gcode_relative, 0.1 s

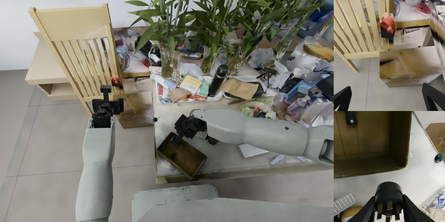R 433 -50 550, 17 21 -96, 66 70 27, 33. L 596 288 611, 78 8 -62, -1 -99 -14, 89. Base. Head -6 63. Camera 162 52 1324, 44 -5 -90, -10 -100 1

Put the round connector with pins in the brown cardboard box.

T1 G91 G1 X-18.0 Y16.7 Z-4.4 A1.8 B-0.7 C-2.4 S22.9
